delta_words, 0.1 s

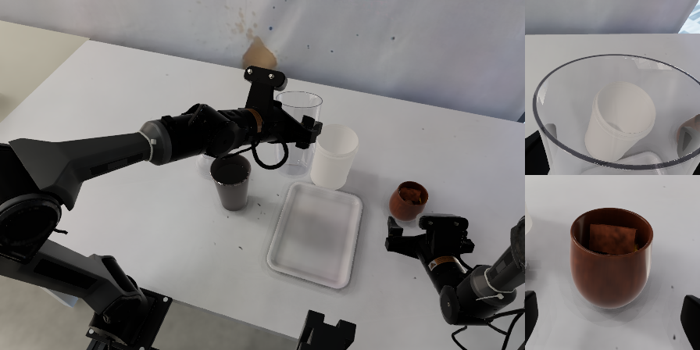R 329 669 377, 2 42 91, 100 0 -2, 100. L 66 482 491, 63 50 59, 76 -24 -61, 84. Camera 727, 0 80 60, 100 0 0

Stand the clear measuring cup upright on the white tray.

L right 50 down 25 near 54 tipaway 15 cw 14 tipright 4 close 12
